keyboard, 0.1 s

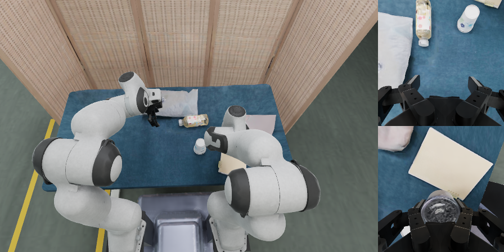R 201 1074 525, 0 100 1, 28 1 -96, 52. L -155 999 648, 28 96 1, 11 -2 -99, 85. Camera 1225, 1 86 52, 100 -1 0

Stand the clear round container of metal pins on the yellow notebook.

R> d8 f3 s1 x12 L> d9 f3 w7
